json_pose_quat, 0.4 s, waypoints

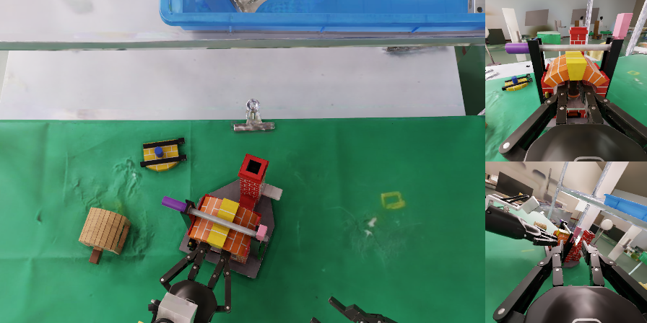R 289 -103 165, 63 78 1, 70 -57 42, 34. L 410 47 70, 93 -36 -11, -36 -93 2, 19. Camera 249 10 891, 33 1 -94, 2 -100 0
{"right": {"position": [0.289, -0.103, 0.165], "rotation": [0.159, -0.556, -0.434, -0.691], "gripper": 0.034}, "left": {"position": [0.410, 0.047, 0.070], "rotation": [0.130, 0.733, -0.131, 0.655], "gripper": 0.019}}

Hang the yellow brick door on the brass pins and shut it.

{"right": {"position": [0.289, -0.103, 0.166], "rotation": [0.158, -0.556, -0.434, -0.691]}, "left": {"position": [0.371, 0.064, 0.076], "rotation": [0.131, 0.731, -0.132, 0.656]}}
